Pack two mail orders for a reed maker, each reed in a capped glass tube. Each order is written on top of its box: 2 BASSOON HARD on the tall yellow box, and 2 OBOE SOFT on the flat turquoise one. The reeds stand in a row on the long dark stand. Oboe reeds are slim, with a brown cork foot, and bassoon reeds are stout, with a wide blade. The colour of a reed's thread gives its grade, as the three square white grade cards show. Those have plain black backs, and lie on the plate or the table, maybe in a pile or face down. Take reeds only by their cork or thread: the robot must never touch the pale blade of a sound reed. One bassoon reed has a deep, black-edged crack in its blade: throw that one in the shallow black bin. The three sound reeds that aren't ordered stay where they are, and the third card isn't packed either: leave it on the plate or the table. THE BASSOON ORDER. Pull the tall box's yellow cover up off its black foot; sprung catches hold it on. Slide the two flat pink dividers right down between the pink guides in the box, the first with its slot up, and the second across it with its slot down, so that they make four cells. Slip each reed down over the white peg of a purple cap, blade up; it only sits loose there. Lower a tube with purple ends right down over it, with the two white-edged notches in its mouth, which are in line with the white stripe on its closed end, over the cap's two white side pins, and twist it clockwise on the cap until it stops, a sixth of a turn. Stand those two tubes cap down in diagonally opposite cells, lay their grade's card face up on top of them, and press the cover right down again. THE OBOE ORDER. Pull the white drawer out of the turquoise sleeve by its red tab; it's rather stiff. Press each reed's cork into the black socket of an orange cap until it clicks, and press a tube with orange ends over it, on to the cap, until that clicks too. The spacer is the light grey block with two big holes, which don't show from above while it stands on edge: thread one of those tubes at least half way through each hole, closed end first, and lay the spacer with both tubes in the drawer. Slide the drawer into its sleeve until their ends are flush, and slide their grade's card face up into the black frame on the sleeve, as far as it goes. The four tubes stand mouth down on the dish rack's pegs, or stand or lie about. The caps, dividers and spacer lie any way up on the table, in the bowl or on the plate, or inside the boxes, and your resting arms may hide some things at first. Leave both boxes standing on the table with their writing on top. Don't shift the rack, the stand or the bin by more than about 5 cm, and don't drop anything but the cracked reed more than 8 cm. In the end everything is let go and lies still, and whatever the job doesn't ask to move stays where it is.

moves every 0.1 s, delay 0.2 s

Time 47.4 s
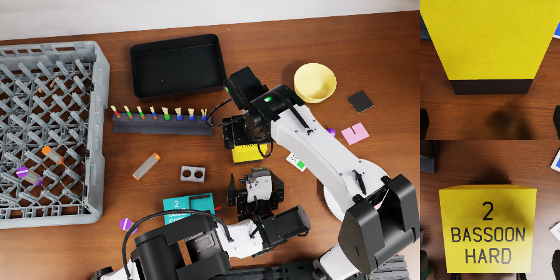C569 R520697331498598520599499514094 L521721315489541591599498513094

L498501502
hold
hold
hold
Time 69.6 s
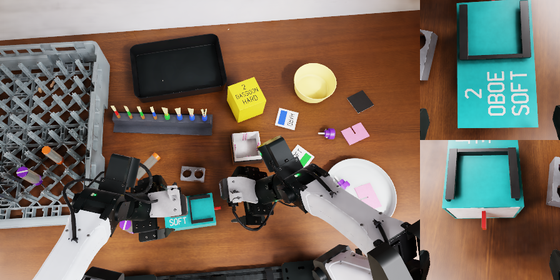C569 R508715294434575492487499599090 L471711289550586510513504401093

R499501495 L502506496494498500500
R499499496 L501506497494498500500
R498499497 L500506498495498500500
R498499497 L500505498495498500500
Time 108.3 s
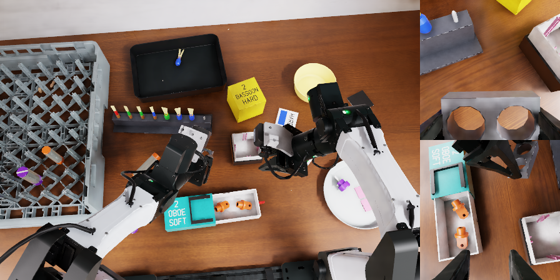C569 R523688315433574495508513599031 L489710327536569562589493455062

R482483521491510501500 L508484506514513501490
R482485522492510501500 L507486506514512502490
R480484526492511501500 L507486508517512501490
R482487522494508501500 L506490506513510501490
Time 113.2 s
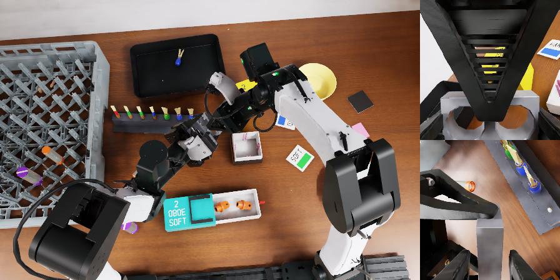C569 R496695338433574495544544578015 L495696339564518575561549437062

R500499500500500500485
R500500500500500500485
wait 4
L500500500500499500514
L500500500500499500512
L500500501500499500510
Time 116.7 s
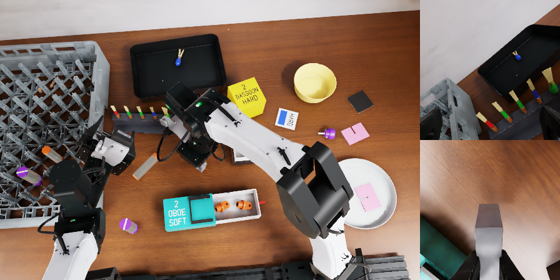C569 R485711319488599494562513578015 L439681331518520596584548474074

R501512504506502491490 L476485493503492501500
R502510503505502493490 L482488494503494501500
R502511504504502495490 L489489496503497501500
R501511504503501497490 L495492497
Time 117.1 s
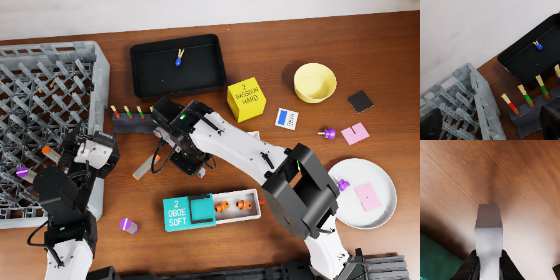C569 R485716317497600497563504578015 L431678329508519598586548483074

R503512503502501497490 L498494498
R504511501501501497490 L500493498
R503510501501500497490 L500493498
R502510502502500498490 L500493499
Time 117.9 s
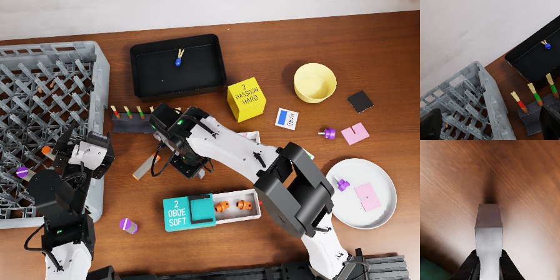C569 R485721318498600499564502577015 L429677328507518598586549485074

R503504502 L501497501
R502503502 L500497501
R502503502 L500498501
R502503502 L500497501
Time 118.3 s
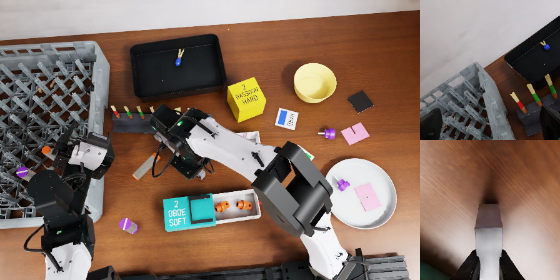C569 R485722318498600499564502577015 L430677328507518598586548485074

R502503501 L500498501
R501502501 L500498501
L500498501
L500498501
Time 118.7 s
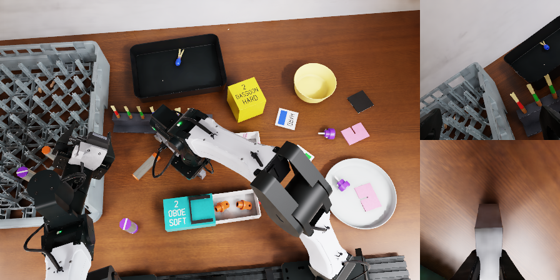C569 R485722318500600500564500577015 L430677328507518598586548485074

L500498501
hold
hold
hold
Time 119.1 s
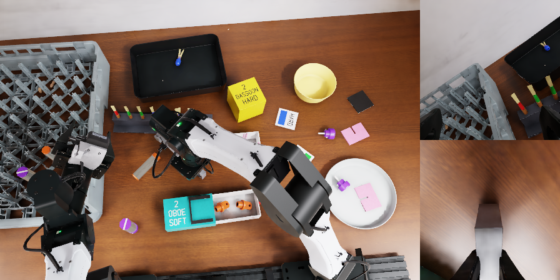C569 R485722318500600500564500577015 L430677328507517598586549485074

hold
R501500500500500500514 L500500500500500500460
R501500500500500500514 L500500500500500500460
R501500500500500500512 L500500500500500500475
L500500500500500500492
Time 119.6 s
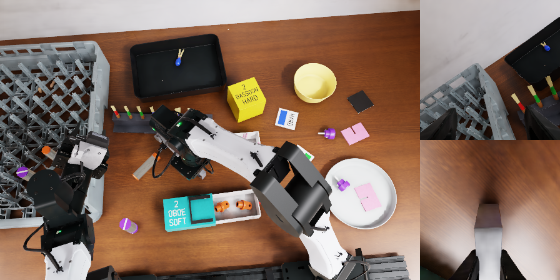C569 R485722318500600500564500577027 L430677328507517598586549485034

hold
hold
hold
hold
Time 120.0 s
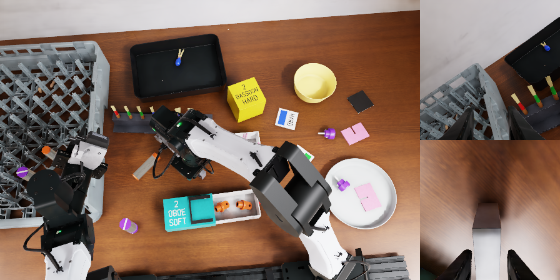C569 R486723318500600500564500577028 L430677328507517598586549485027

R497484502501500502500 L504502506499500496500
R494469504503500503500 L508503512499500492500
R492467506503500504500 L506504511499499492500
R490459508505500506500 L510510512497498489500
R491454506505500506500 L514515514496497486500
R498454503503498506500 L517523516494496483500
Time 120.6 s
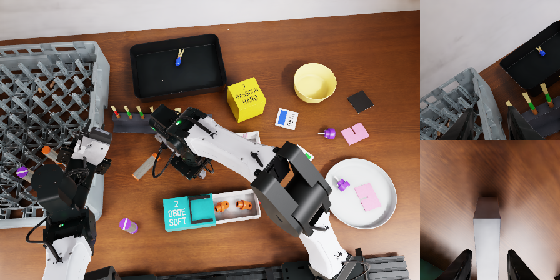C569 R486720318502600499564500577028 L433677332511517598588545483027

R503457502503497507500 L515528514493494482500
R506460499504492509500 L510532511492493481500
R509462494504487511500 L506536509492492481500
R515469489504484511500 L500541506491491481500
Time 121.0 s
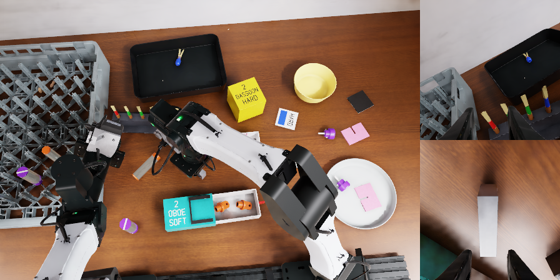C569 R487712317500600500562500579028 L440683337513519597593531481027

R516474488504482511500 L497546502489491482500
R517479486504481510500 L491551500488490482500
R517481486504481511500 L488554499488490483500
R516483485505480511500 L489555500487492486500
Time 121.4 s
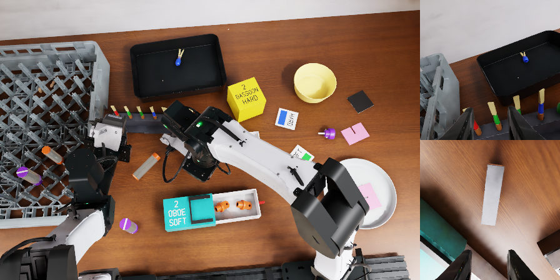C569 R493707313492600503549501587028 L440692342510521597598515486027

R516485485505480511500 L493552501488493488500
R516486484506479511500 L497540503491495492500
R516487484506479511500 L502529506494497495500
R515487483507478512500 L502515505496497497500
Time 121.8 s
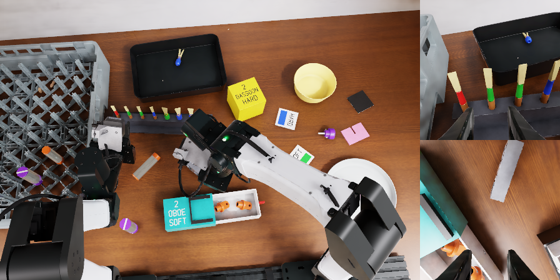C569 R499705308483598506533500594028 L439708344509531595599502490027

R513488483509478513500 L501509501498498498500
R512489482510477513500 L499506498498498498500
R511490482511477513500 L499507497498498498500
R510495482511477512500 L499507497498498498500
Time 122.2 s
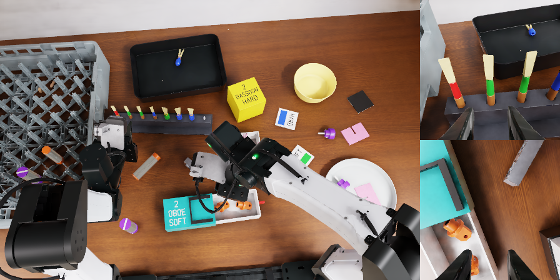C569 R505704302471595509515495599028 L439710346508532594600501491027

R510500482511478511500 L499507497498498498500
R508508483508481507500 L500506497498498499500
R506512485505485504500 L500504497
R503513488503489502500 L500503497
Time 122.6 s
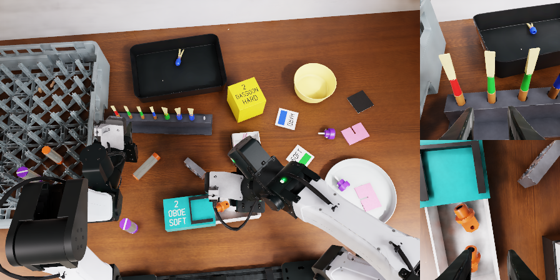C569 R509707297460591513496484599028 L439710345507533594600500492027

R502508491503491502500 L500503497
R500505494502494503500 L500503497
R498503497501496503500 L501503497
R498503497500497502500 L501503497
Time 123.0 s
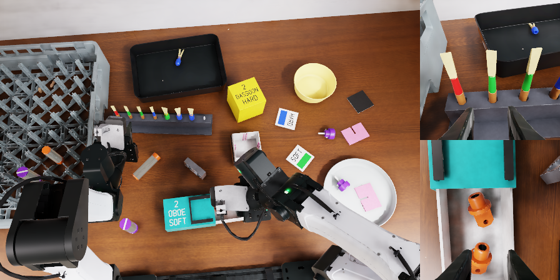C569 R511713294460591512489483598028 L438710345507533594600500493027

R498503497500497501500 L501503498
R498505496 L500502498
R498507496
R498506496499498500500
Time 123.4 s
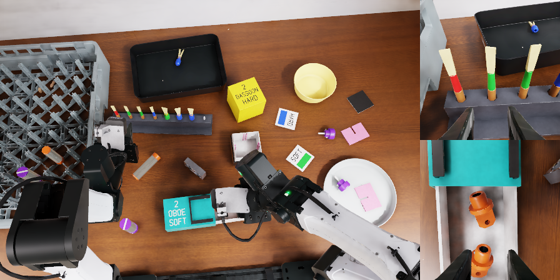C569 R511714294460591512489482598028 L439711345507533594600500493027

R498503496
R498500497
R498499498
R498499498
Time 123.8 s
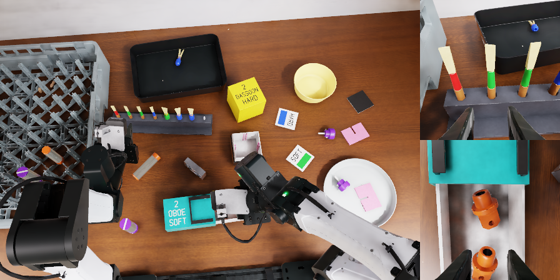C569 R511716294461591511488483598028 L439711345507534594600500493027

R498499498
R498499499
R498499499
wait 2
R498502499 L499501503500501500500
R496504499499498502500 L499502505500502500500
R496507498 L499503508500503501500
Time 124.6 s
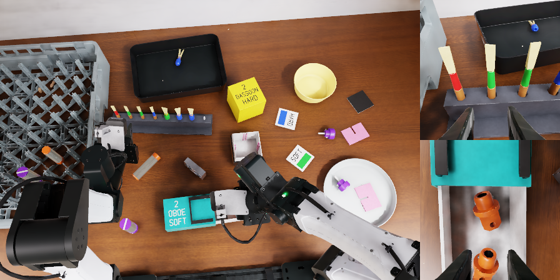C569 R510716293460591511487483598028 L439711345507534594600500493027

R497509497 L499501511501504501500
R499508497 L498497512502504501500
R498508498499500501500 L498495513503504501500
R497508499 L499495514503504501500
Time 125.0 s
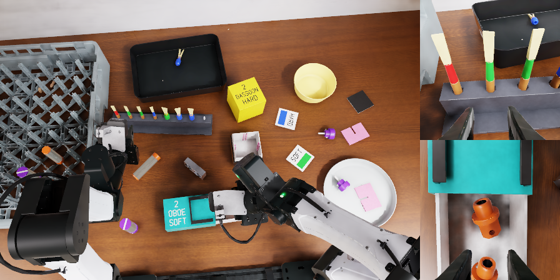C569 R509718293458590510486483597028 L439714345508536593600499492027

R497510498 L500497515502504501500
R498510498498500500500 L500496516503503501500
R499509499 L501496515503503501500
R499509499 L502497515502502501500
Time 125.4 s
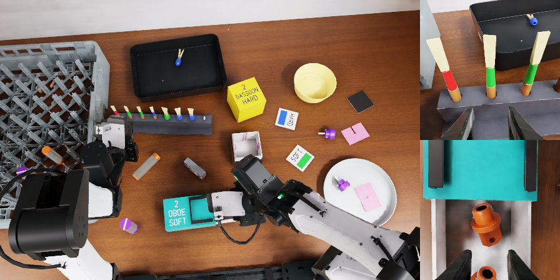C569 R508720294457590511485481597028 L439715348510536593599499489027

R499509500498501499500 L503495515503502501500
R499509500499502498500 L504495516503502501500
R500508500 L504496513502502501500
R500508501 L503496514503502501500
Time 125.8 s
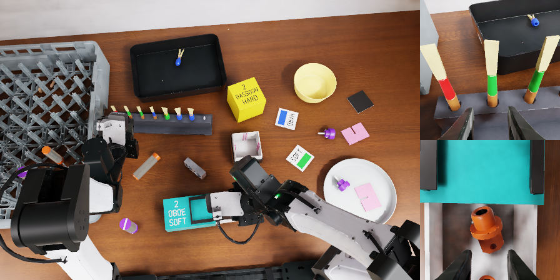C569 R507723294457590510485482597028 L439716350510536593599499489027

R500509502499503498500 L503496515
R500510502499503498500 L502497516502501500500
R500509502499503498500 L502494515
R502506501499503498500 L502494512
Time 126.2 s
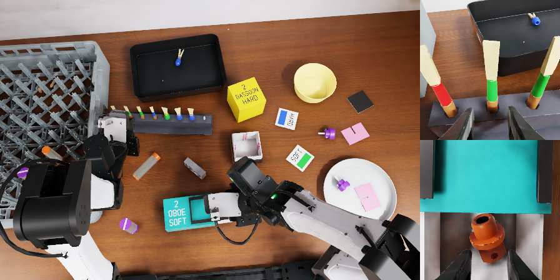C569 R506724294456589510484482597028 L439716352511536593599499489027

R503504501499503498500 L502496509
R503503501500503498500 L502496508
R503503501500503498500 L502496508
R503503502500503498500 L502495508
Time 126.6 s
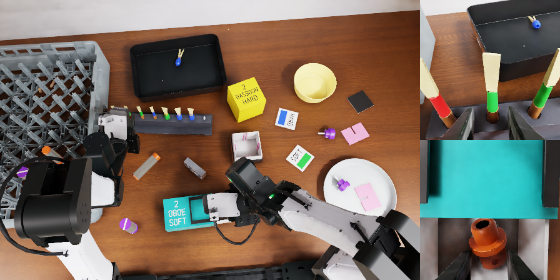C569 R505725294456590509484482597028 L439716353511535593599499489027

R503502502 L501496506
R502501502 L500498503
hold
hold
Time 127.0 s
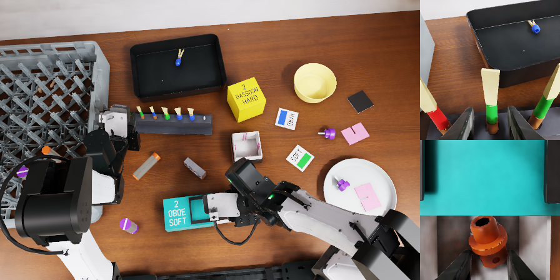C569 R506726294458590510486482597028 L439715355511534593599500488027

hold
hold
R499498502497500501500
R497496504494500501500
R495493505491499502500
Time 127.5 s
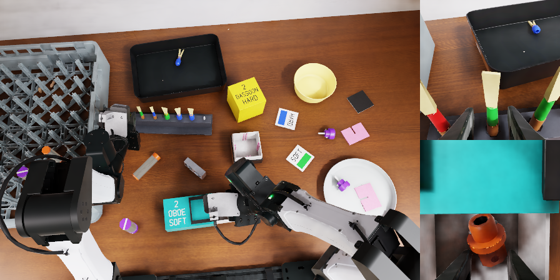C569 R506726294459590510486483598028 L439715355511534593599500488027

R493492507494499503500
R493494504495498503500
R495496500494498503500
R496498499493498502500
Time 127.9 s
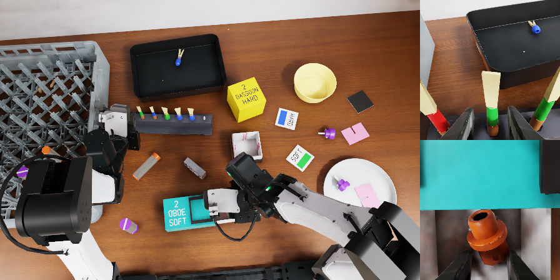C569 R507727294460592503488491599028 L439715355511534593599500488027

R496499497492498501500
R496499498494497501500
R497499499496497502500
R498499499497497502500
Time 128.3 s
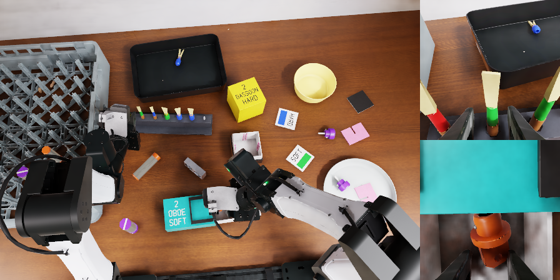C569 R506727294460592498488497599028 L439715355511534593599500488027

R500500500500500500500
hold
hold
R502501500
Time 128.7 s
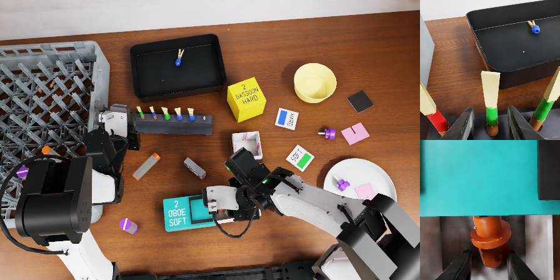C569 R506727293460591497488498599028 L440715355512534593599500488026

R502501500499500499506
R502501500499500499506
hold
hold
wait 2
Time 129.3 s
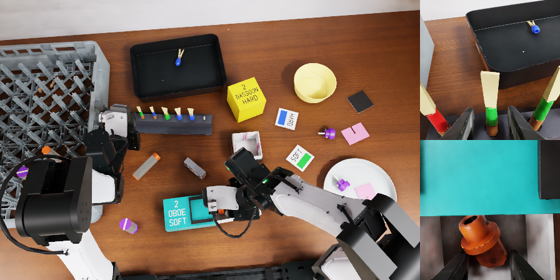C569 R506727293460591497488498599032 L440715355512534593599500488026

R497499500
R495499499
R495499500
R495499500
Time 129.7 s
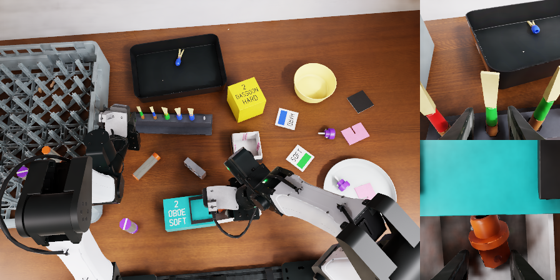C569 R506727293460592496488499599032 L440715355512534593599500488026

R496499500
R496499500
R496499500
R496499500
R496499500
R496499500
R496499500
R496499500
R496499500
R496499500
R496499500
R496499500
R498499499500500500496
R500500499
hold
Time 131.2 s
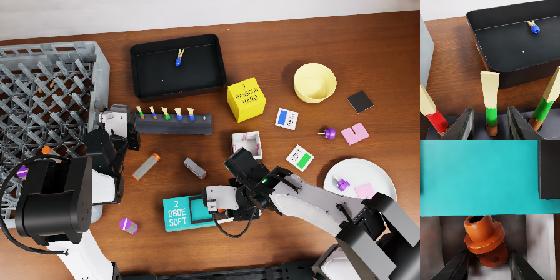C569 R506727293460592496488499599031 L440715355512534593599500488026

hold
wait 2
R501500500500500500495 L500500500500500500495
R500500499500500500495 L500500500500500500495
R500500500500500500492 L500500500500500500492
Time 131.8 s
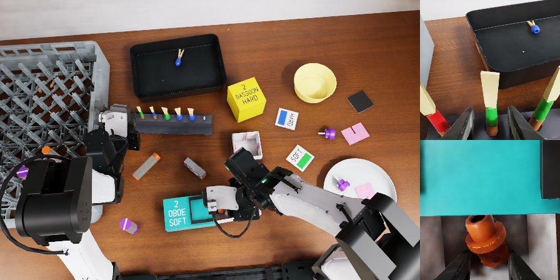C569 R506727293461592496488500599027 L440715355512534593599500488024

R500500500500500500492 L500500500500500500492
R500500500500500500492 L500500500500500500492
R500500500500500500492 L500500500500500500494
R500500500500500500495 L500500500500500500495
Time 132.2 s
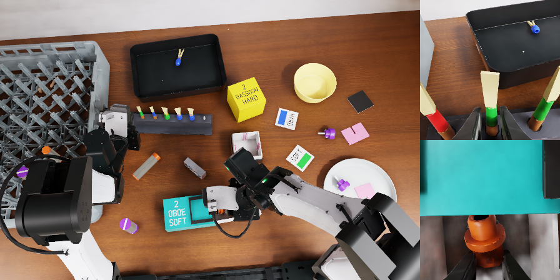C569 R506727293461592496488500599020 L440715355512534593599500488012

R500500500500500500495 L500500500500500500495
R500500500500500500506 L500500500500500500495
L500500500500500500495
L500500500500500500495
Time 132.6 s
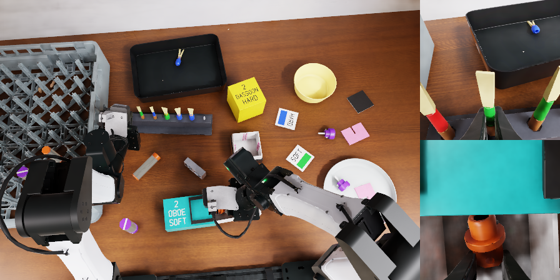C569 R506727293461592496488500599020 L440715355512534593599500488007

L500500500500500500506
hold
hold
hold
hold
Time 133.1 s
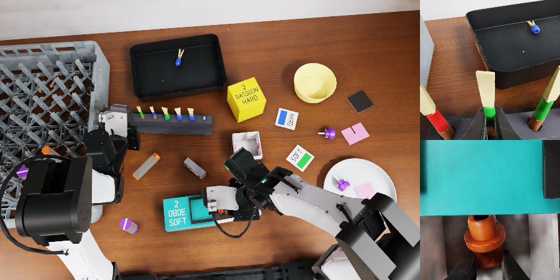C569 R506727293461592496488500599020 L440715355512534593599500488007

R500500500500500500514
R500500500500500500506
hold
hold
hold
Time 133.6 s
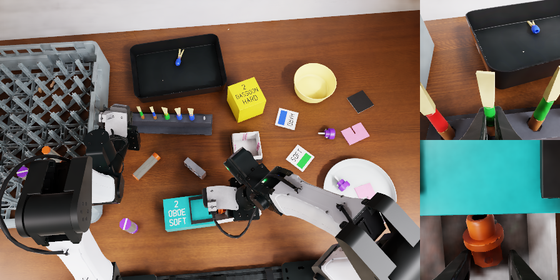C569 R506727293461592496488499599027 L440715355512534593599500488007

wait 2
R498499498500494500500
R496499497500488500500
R494499499500489501500
R494499500500491501500
R495498500500494502500
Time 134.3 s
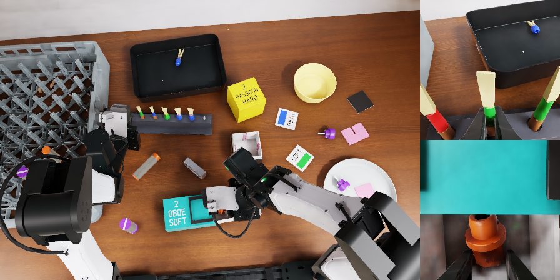C569 R506727293462592494483499599026 L440715355512534593599500488007

R495498500500496502500
R495498500500497502500
R495499500500497502500
R496499500500497502500
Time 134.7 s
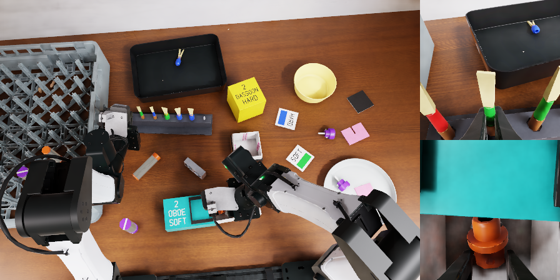C569 R506727293462592493481499598026 L440715355512534593599500488007

R496499499499497501500
R497497499500497501500
R497495501501496501500
R496495500501496501500
R495496500501496501500
R494496501501497501500
R494496501501497501500
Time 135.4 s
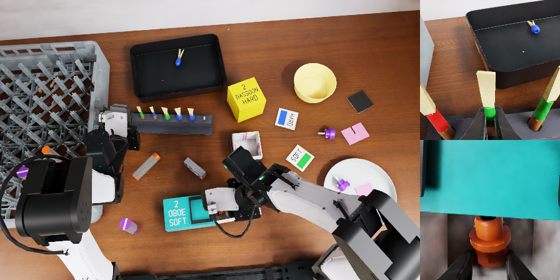C569 R506727293462592493479499598026 L440715355512534593599500488007

R494496502501497501500
R494496502501497501500
R494496503501497501500
R495496503501498502500
R495496503
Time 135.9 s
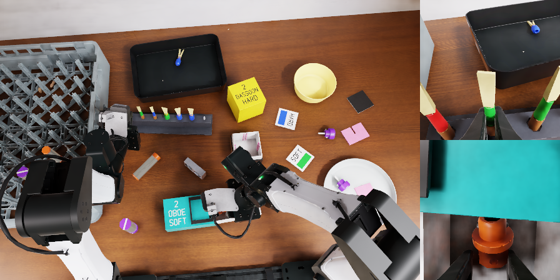C569 R506727292463593492478500598026 L440715355512534593599500488007

R496496502
R497497502
R498498501
R499498500
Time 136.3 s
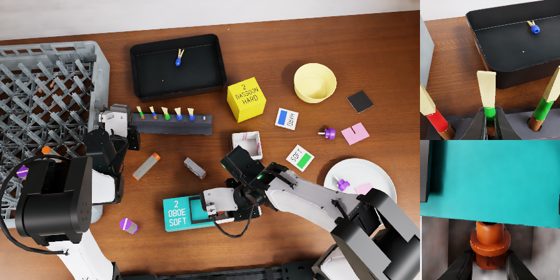C569 R505727293463592492477499597026 L440715355512534593599500488007

hold
hold
R499499500500500501495
R500499500500500500495
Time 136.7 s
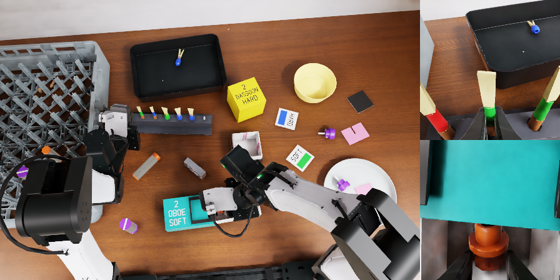C569 R505726293462592492477499597026 L440715355512534593599500488007

R500499500500500500492
R500499501501500500492
R500499501501500500492
R500499501500500500495
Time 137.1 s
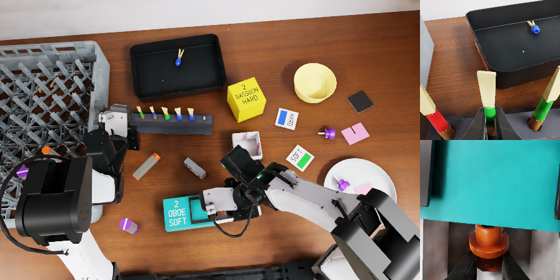C569 R505726293462592492477499597019 L440715355512534593599500488007

R500499501500500500495
R499499501501500500506
hold
hold
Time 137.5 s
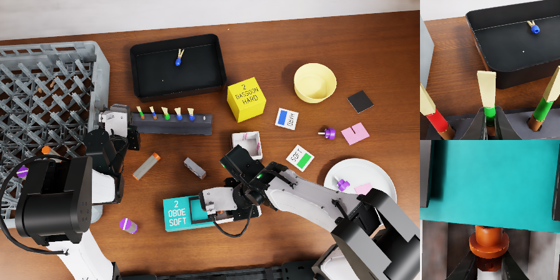C569 R505726293462592492476499597019 L440715355512534593599500488007

hold
R504494501500500500500 L500493501501500500500
R507488502500500501500 L500485502
R507483505 L500482502
R505481507501501503500 L500479502503500500500
R504481506 L499476503505499500500
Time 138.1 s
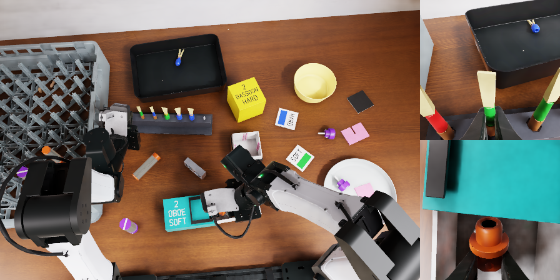C569 R507724292463593490476500597019 L440715355512536592599499488007

R505481505 L499475504505499500500
R505480506 L499470505504499500500
R506479506 L499465506504499500500
R506477506502500502500 L496451506507499499500
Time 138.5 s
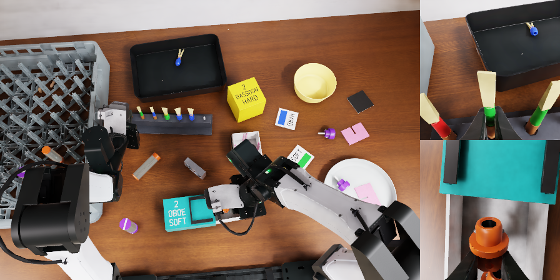C569 R509718292463592490476501597019 L440712355512537592599499488007

R506476506502500503500 L493443505510499498500
R504480507502500503500 L494448504510499498500
R501483509501501504500 L495449501510500495500
R498485510500502505500 L497449497508501493500
